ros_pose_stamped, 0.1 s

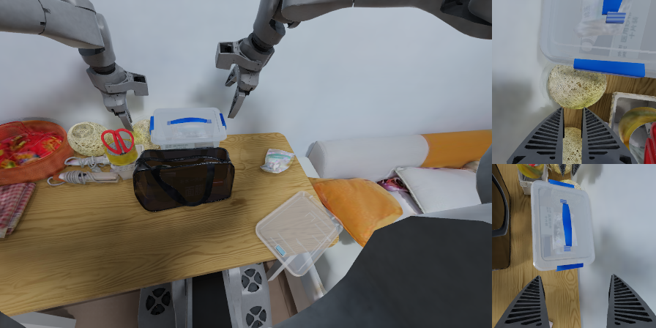R 507 -122 264, 40 19 -90, 91 -4 40, 119. L 559 239 130, 24 5 -97, -95 -18 -25, 32. Base. Head -15 49. Camera -115 9 633, 63 -24 -73, -21 -97 13
right_pose: {position: {x: 0.5071, y: -0.1218, z: 0.2639}, orientation: {x: 0.687, y: 0.690, z: 0.215, w: 0.079}}
right_gripper: {position: 0.1189}
left_pose: {position: {x: 0.5585, y: 0.2395, z: 0.1304}, orientation: {x: -0.763, y: 0.634, z: -0.079, w: 0.096}}
left_gripper: {position: 0.0319}
base: {forward: 0.0000, left: 0.0000, turn_left: 0.000}
head: {pan: -0.259, tilt: 0.856}

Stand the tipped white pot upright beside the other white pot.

right_pose: {position: {x: 0.5071, y: -0.1218, z: 0.2637}, orientation: {x: 0.687, y: 0.690, z: 0.214, w: 0.079}}
right_gripper: {position: 0.1200}
left_pose: {position: {x: 0.5580, y: 0.2352, z: 0.1331}, orientation: {x: -0.768, y: 0.628, z: -0.078, w: 0.098}}
left_gripper: {position: 0.0330}
base: {forward: 0.0000, left: 0.0000, turn_left: -0.001}
